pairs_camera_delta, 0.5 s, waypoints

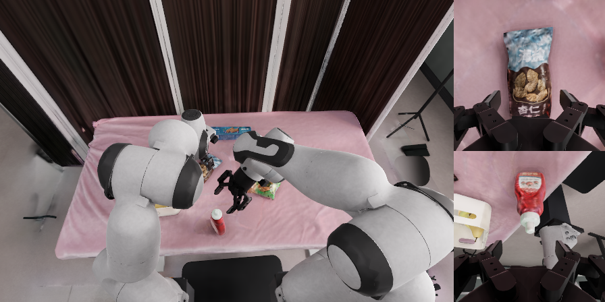R -13 181 952, -59 72 37, 53 69 -50, 78. L -117 59 1210, 3 57 82, 78 50 -37, 85. Camera 1102, -2 -57 -82

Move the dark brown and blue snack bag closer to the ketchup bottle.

R: position x=+0 y=+0 z=+0 rotation rx=+0.0 ry=+0.0 rz=-0.1 grip=+1 | L: position x=+0 y=-5 z=-11 rotation rx=-0.1 ry=-0.3 rz=+0.1 grip=-1
